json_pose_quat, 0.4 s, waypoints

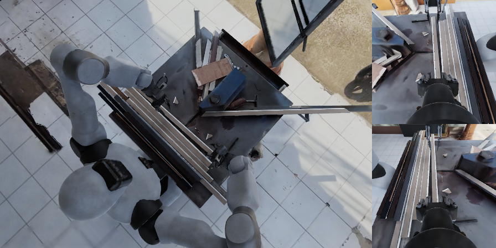R 380 -129 40, -4 53 -85, 100 7 0, 45. L 351 177 48, 3 -42 -91, -100 -7 0, 42. Camera 222 -126 1219, 13 15 -98, 74 -67 0
{"right": {"position": [0.380, -0.129, 0.040], "rotation": [0.201, -0.655, -0.704, -0.187], "gripper": 0.045}, "left": {"position": [0.351, 0.177, 0.048], "rotation": [0.149, 0.714, -0.665, 0.159], "gripper": 0.042}}

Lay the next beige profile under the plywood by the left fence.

{"right": {"position": [0.376, -0.102, 0.041], "rotation": [0.201, -0.654, -0.705, -0.185], "gripper": 0.044}}
